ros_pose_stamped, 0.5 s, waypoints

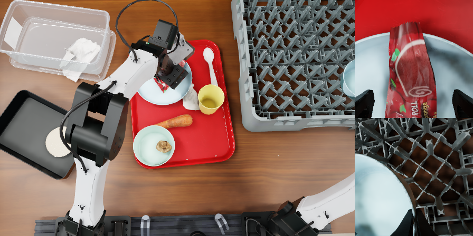R 356 -542 173, 41 7 -91, -18 -97 -15, 4. L 464 29 30, 26 -26 -93, -72 -69 -1, 73. Camera 43 32 891, 30 -2 -95, -3 -100 1
right_pose: {position: {x: 0.3556, y: -0.5421, z: 0.1733}, orientation: {x: -0.972, y: 0.104, z: -0.202, w: 0.055}}
right_gripper: {position: 0.0038}
left_pose: {position: {x: 0.4645, y: 0.0285, z: 0.0301}, orientation: {x: 0.903, y: -0.388, z: 0.172, w: 0.068}}
left_gripper: {position: 0.0730}

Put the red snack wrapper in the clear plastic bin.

right_pose: {position: {x: 0.3521, y: -0.5396, z: 0.1430}, orientation: {x: -0.973, y: 0.118, z: -0.186, w: 0.069}}
right_gripper: {position: 0.0004}
left_pose: {position: {x: 0.4593, y: 0.0313, z: 0.0090}, orientation: {x: 0.905, y: -0.386, z: 0.162, w: 0.068}}
left_gripper: {position: 0.0739}
